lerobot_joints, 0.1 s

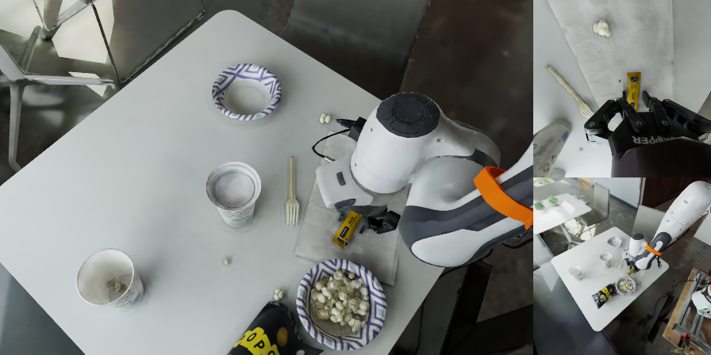R joints 4 31 3 -133 -2 163 -80, 507 64 13, 0 -1 -100, -100 4 0, 41. Camera 503 401 765, 23 -39 -89, -86 -51 1
{"j1.pos": 3.9, "j2.pos": 30.6, "j3.pos": 3.1, "j4.pos": -132.7, "j5.pos": -1.6, "j6.pos": 162.9, "j7.pos": -80.1, "grip.pos": 47}

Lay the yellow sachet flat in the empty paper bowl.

{"j1.pos": 3.9, "j2.pos": 31.1, "j3.pos": 3.2, "j4.pos": -132.5, "j5.pos": -1.6, "j6.pos": 163.5, "j7.pos": -80.1, "grip.pos": 43}
